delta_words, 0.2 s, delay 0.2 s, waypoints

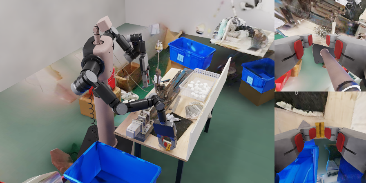R 229 1323 1218, 22 97 8, 87 -15 -47, 21. L 83 1137 1767, 13 98 -16, -25 -13 -96, 56. Camera 1346, 0 56 83, 100 0 0

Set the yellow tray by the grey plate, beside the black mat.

R left 3 down 3 tipnear 1 open 1 L up 1 ccw 1 close 3
